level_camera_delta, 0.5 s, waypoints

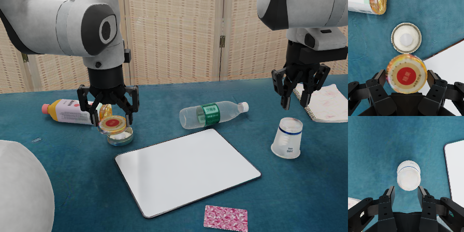R 293 381 681, 4 100 -1, -98 3 -21, 40. L -150 425 660, 1 100 1, 100 -1 -5, 70. Camera 522, 0 53 85, 100 0 0

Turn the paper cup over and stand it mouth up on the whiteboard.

R500508489501500504500 L501504503499500500460
